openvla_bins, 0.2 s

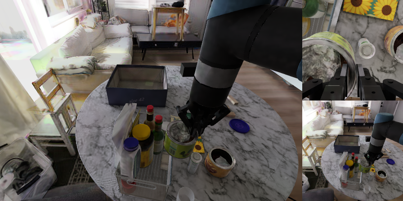R 120 78 395, -3 79 62, 99 -4 10, 9. Camera 518, 3 -79 -62

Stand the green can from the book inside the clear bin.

113 127 126 130 91 99 0
